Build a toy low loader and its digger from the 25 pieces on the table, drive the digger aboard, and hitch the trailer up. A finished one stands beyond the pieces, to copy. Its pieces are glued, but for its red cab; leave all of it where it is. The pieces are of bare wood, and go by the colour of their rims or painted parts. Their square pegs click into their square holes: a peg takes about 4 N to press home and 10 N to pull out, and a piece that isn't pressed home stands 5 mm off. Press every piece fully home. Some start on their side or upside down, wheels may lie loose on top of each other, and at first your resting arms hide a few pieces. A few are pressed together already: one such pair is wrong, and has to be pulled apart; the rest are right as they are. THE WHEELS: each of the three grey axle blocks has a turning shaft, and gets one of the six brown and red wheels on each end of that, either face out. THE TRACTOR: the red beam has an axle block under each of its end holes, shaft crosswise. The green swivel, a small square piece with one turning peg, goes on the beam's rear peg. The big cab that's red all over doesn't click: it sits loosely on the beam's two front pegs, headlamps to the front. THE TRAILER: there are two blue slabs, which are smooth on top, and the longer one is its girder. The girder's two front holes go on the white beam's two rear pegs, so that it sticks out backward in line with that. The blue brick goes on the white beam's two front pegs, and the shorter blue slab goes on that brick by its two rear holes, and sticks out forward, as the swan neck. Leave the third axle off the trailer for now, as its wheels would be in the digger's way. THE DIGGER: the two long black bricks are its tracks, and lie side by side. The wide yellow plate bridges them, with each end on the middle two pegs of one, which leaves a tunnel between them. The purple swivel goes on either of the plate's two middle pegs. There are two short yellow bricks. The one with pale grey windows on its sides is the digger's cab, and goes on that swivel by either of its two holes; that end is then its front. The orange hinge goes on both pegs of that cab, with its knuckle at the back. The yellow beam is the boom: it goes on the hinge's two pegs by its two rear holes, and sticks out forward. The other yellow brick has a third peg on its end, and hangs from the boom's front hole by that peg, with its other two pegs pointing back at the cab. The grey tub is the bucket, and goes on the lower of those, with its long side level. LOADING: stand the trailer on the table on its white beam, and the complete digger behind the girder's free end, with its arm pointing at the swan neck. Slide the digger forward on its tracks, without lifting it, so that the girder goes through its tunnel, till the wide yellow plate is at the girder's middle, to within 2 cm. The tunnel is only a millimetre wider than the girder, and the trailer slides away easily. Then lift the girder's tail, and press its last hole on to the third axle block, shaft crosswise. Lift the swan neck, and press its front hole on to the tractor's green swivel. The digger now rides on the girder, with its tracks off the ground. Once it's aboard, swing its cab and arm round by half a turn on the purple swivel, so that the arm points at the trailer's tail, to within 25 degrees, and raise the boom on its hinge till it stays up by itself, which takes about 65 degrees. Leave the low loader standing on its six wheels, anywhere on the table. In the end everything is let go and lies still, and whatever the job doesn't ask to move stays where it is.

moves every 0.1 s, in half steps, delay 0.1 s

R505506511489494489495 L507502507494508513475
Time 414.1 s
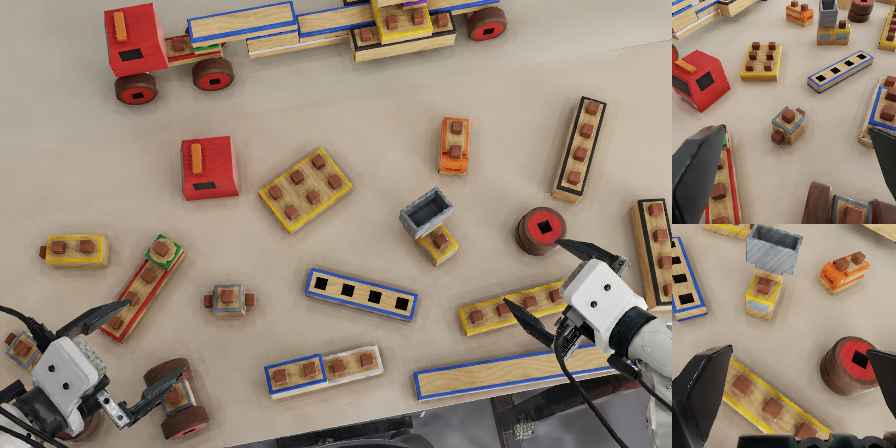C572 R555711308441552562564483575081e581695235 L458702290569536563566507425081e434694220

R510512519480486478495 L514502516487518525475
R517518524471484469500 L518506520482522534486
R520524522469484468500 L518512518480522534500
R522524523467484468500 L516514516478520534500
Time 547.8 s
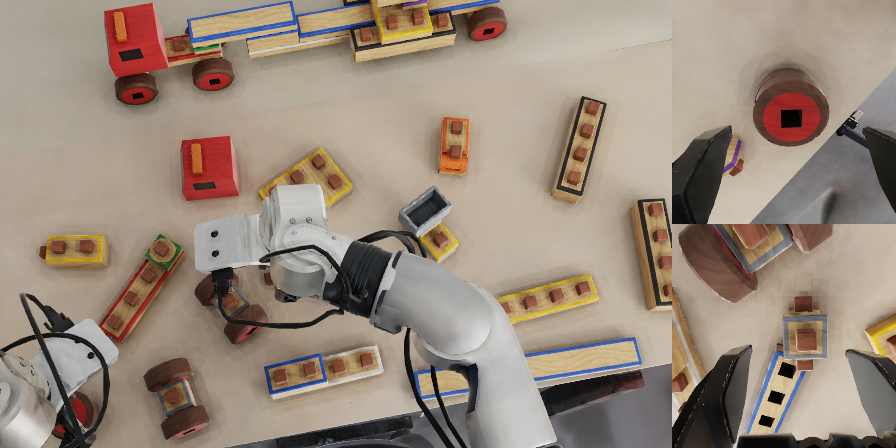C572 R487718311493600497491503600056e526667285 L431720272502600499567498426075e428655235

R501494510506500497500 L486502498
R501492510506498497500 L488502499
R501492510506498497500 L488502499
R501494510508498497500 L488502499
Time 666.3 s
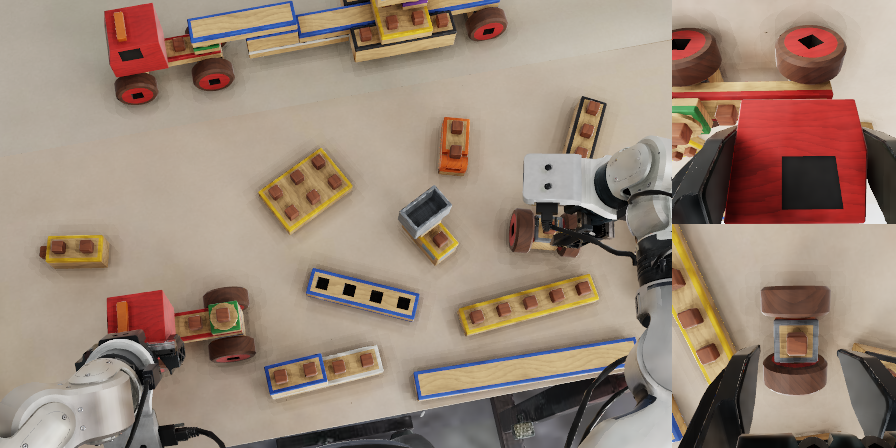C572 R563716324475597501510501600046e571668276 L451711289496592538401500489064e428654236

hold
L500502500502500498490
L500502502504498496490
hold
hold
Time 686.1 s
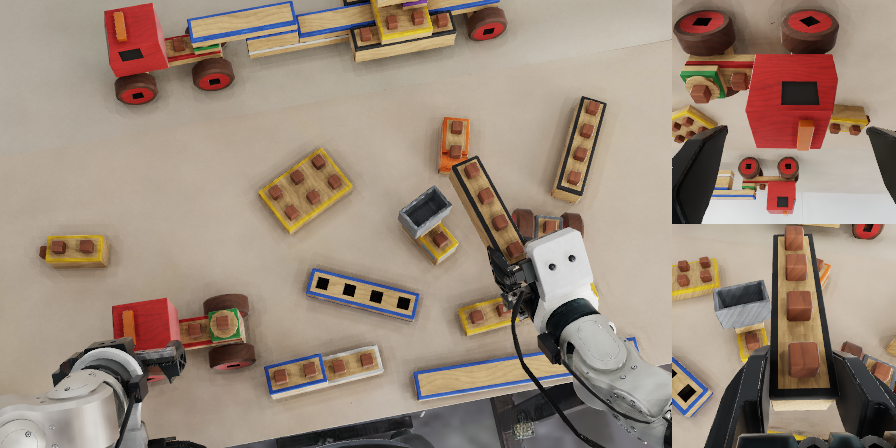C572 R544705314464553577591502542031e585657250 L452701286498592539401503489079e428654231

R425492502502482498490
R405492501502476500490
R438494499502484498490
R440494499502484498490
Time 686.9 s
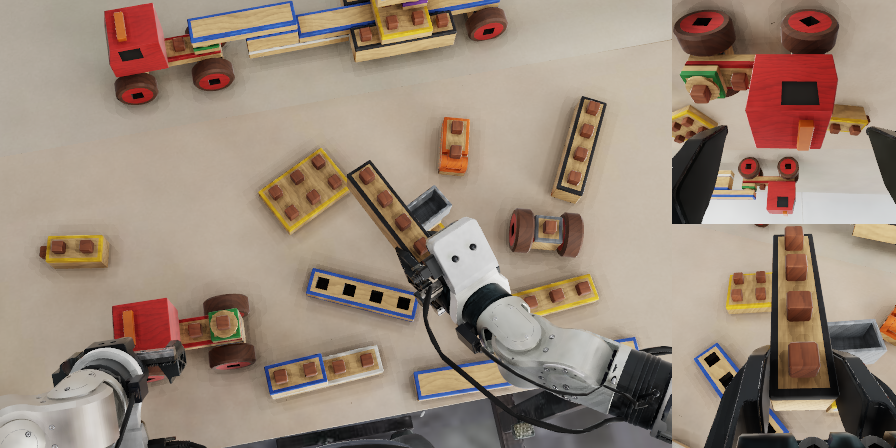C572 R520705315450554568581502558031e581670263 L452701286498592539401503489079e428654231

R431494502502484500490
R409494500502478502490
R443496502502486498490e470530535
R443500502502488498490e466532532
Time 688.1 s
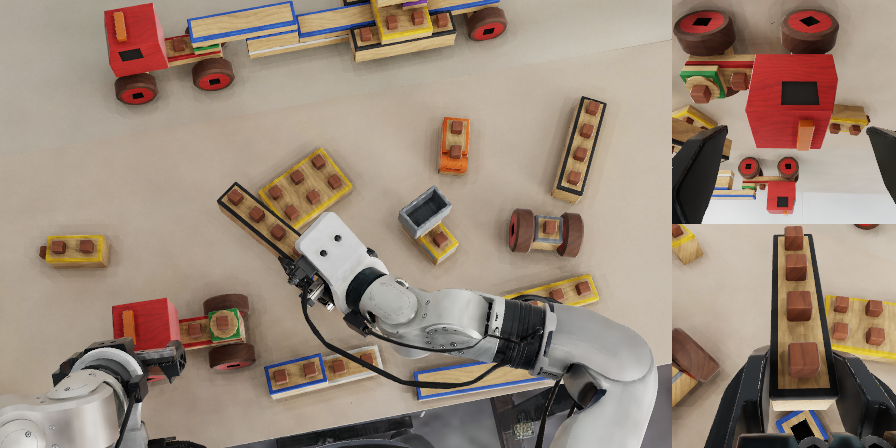C572 R488715316436557552565503576031e561684279 L452701286498592539401503489079e428654231

R447522504506488505490
R439526501506486505490
R455520505506490503490
R464514502506492505490
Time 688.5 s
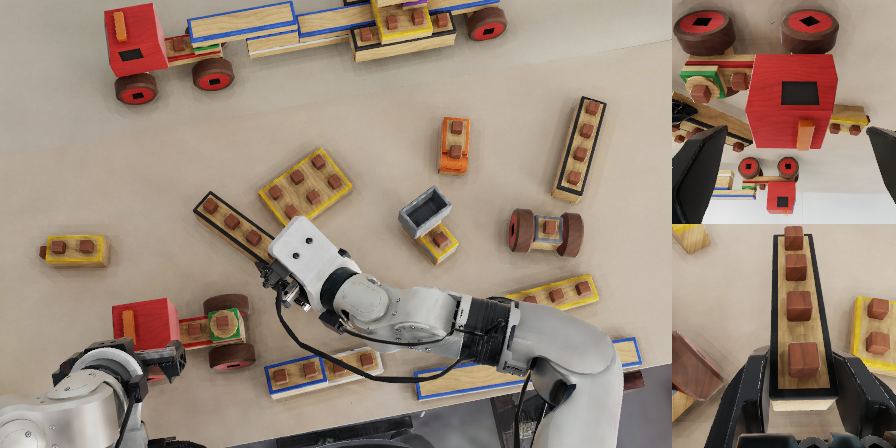C572 R482722317434557549561503579031e555688280 L452701286498592539401503489079e428654231

R468510500506492505490
R472502497506492505490
R476500497506494505490
R480498496505496507490
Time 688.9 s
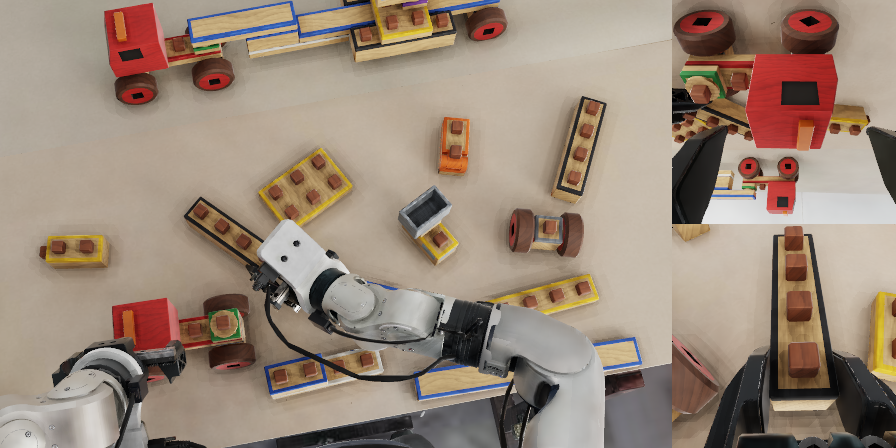C572 R480726318434557549560502580031e552690280 L452701286498592539401503489079e428654231

R481500494503494506490
R483504492504494502490
R485504490502494502490
R487508488
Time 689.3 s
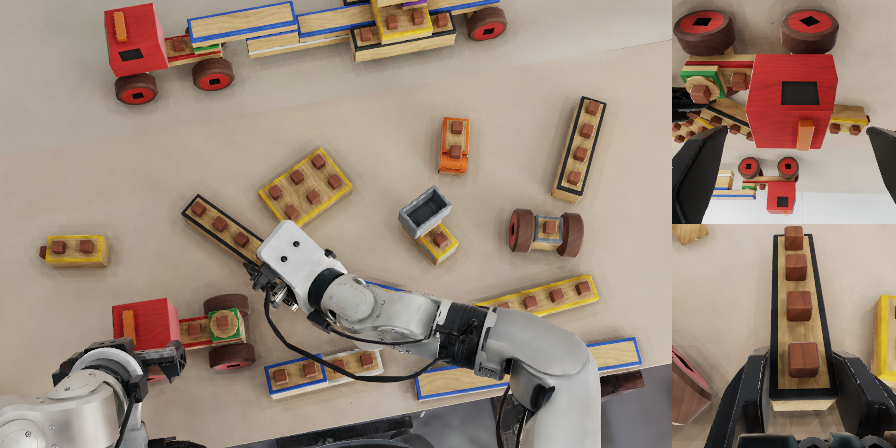C572 R479727319432554550560502580031e551691279 L452701286498592539401503489079e428654231

R487510488
R487512488
R489510487
R490508485
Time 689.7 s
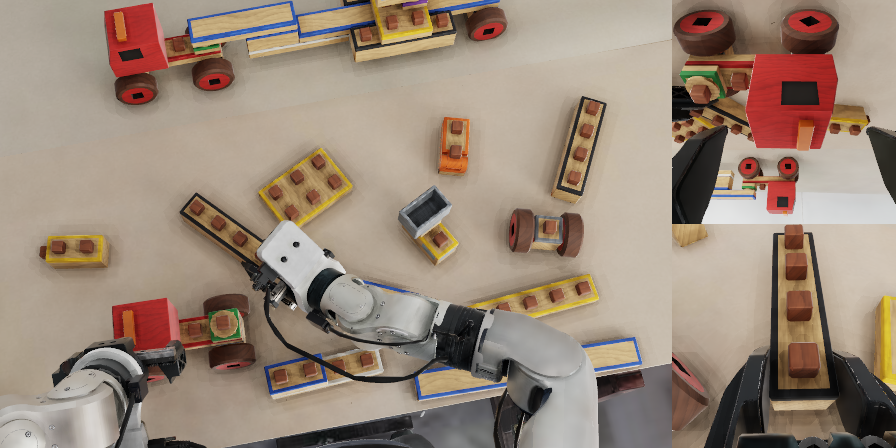C572 R478728319431553550560502580031e551692279 L452701286498592539401503489079e428654231

R492508485
R492508485
R492508485
R492508485
R492508485
R492508485
R492508485
R492508485
R492508485
R492508485
R492508483
R495504491498498498490
R500498500500500500490
R498500498500500500514
R498500498500498500507
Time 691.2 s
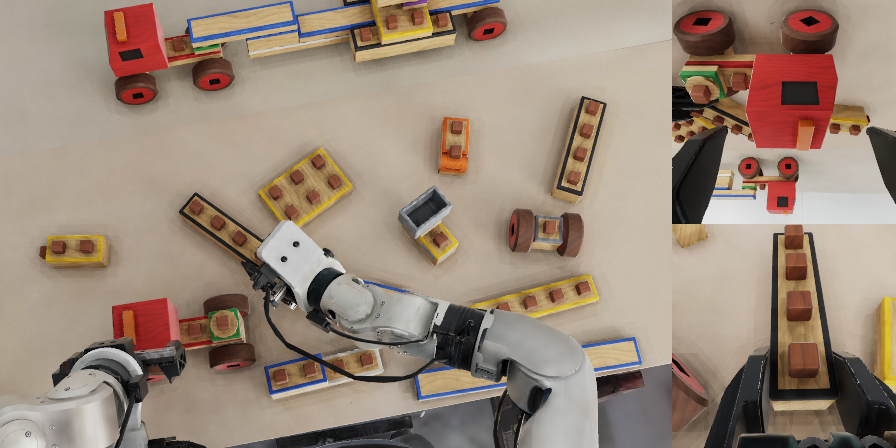C572 R478728319431553550560503580032e551692279 L452701286498592539401503489079e428654231

R496500498500498500505
R487486494
R485486494
R485484494
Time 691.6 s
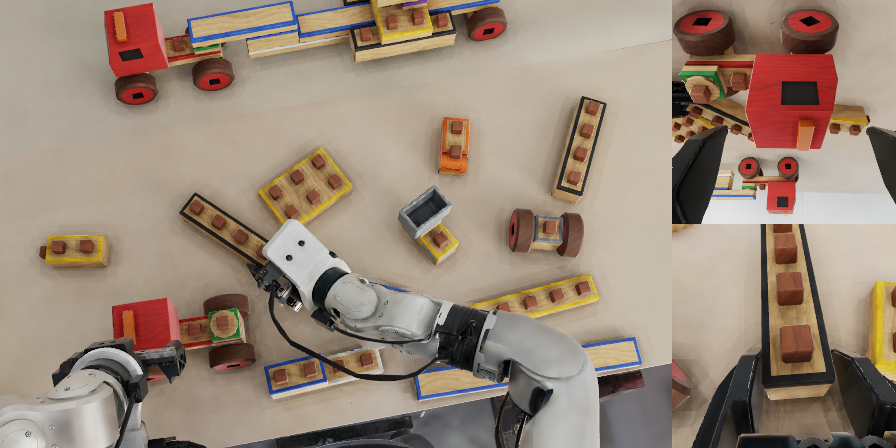C572 R480730320433555550561502579039e552692279 L452701286498592539401503489079e428654231

R489476491
R493470487
R498456480502496504500
R501446476502496504500
R501440472501494506500
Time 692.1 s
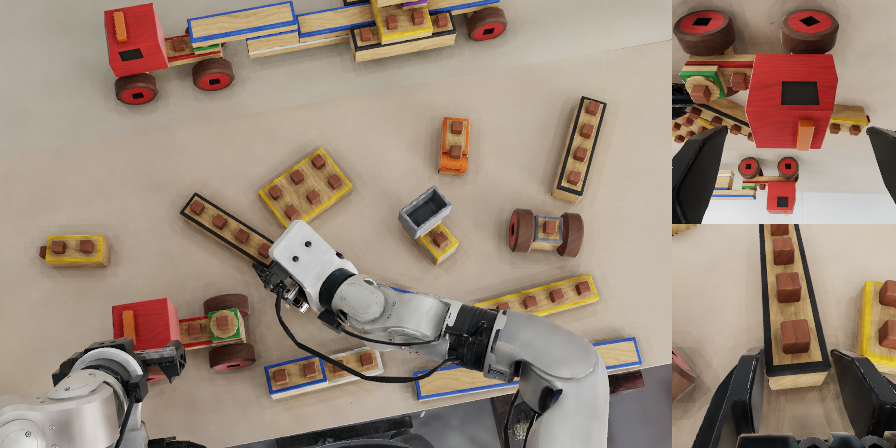C572 R483727319434555551562502579039e555690279 L452701286498592539401503489079e428654231

R499436472503494506500
R492450479503494506500
R483464486503494506500
R481474492503494506500
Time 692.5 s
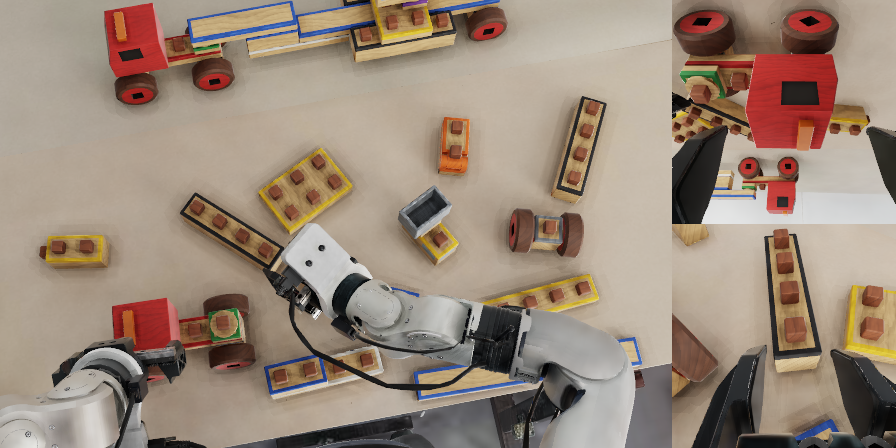C572 R485722316433555550561503579039e559688279 L452701286498592539401503489079e428654231

R482476496504496504500
R482478496504494504500
R484478496506494505500
R484478496506496505500
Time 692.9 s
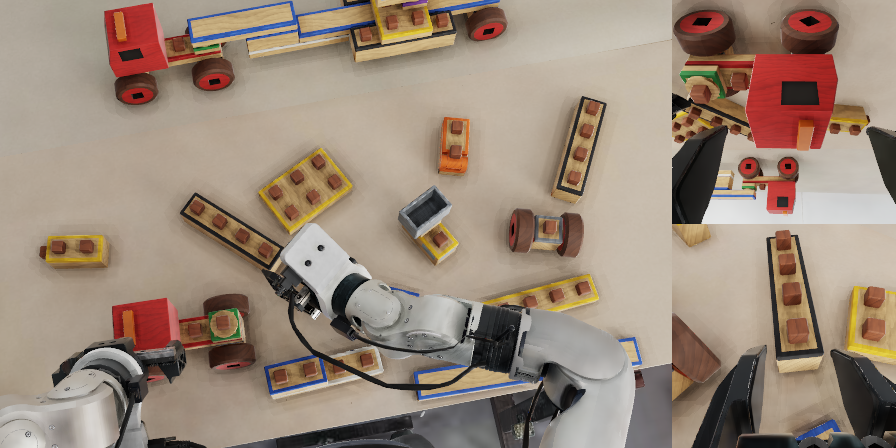C572 R485721316433555550561503579039e558689278 L452701286498592539401503489079e428654231

R484478496506496505500
R484478496504496504500
R483478494504494504500
R483478494504494504500
R484478496506496505500
R484478496506496505500
R483478494503496506500e493524489
R483478494503494506500e489550475
R486476498506496505500e480566465
R489470507510496503500e470562464
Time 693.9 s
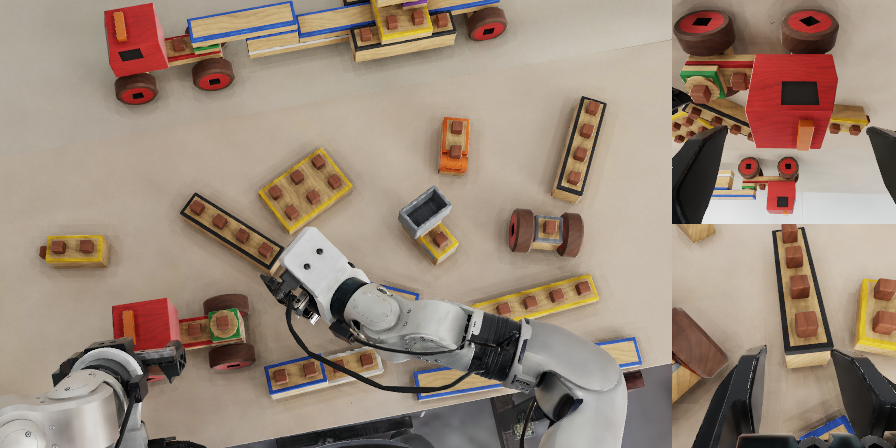C572 R484723314432556548561505579038e557695275 L452701286498592539401503489079e428654231

R493470509510498503500e462556463
R495470509510498501500e456552463
R497472510510500501500
R499476508510500501500
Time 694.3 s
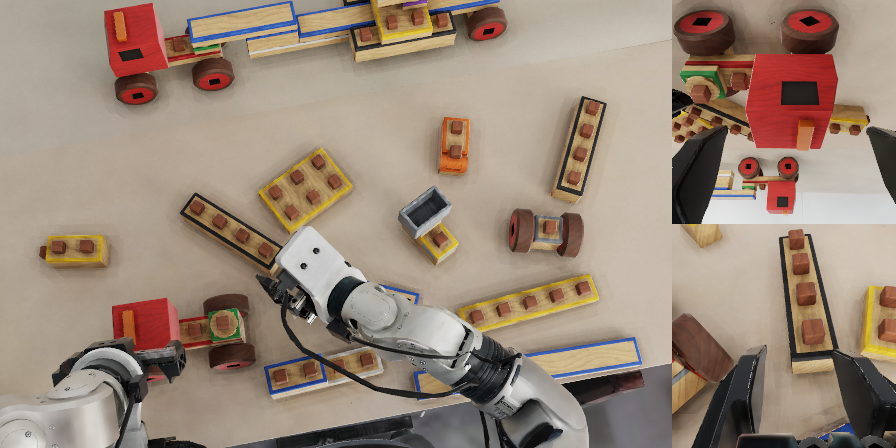C572 R484721315432555548560505580038e552703269 L452701286498592539401503489079e428654231

R496480504508498503500
R487480494506496505500
R488480497506496505500
R486480496506496505500
